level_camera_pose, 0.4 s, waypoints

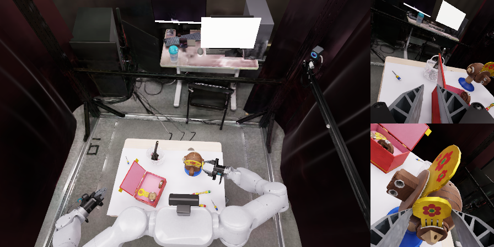R 114 1314 509, -86 31 41, 15 -62 77, 49. L -479 1228 330, 47 32 83, 86 -40 -33, 17. Camera 1518, -1 84 54, 100 1 0
R529829377414531541515438577049 L380807332547532583586460467017

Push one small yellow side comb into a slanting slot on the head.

R529830378414531541515438577006
